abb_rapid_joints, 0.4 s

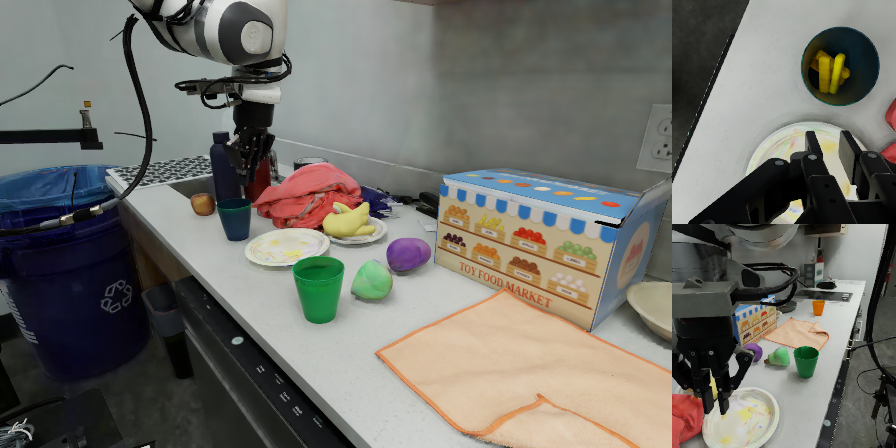R joints 24 15 3 -102 15 118 90, 545 336 157, -8 23 -97, 94 34 1, 21. Camera 163 -340 351, 63 68 -37, 73 -69 -2
MoveAbsJ [23.9,15.4,3.3,-102.3,14.9,118.4,89.5], vmax, fine, tool0;
g_MoveTo 21.4;

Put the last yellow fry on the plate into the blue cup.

MoveAbsJ [24.0,15.2,3.0,-102.1,14.9,117.4,89.4], vmax, fine, tool0;
g_MoveTo 20.7;
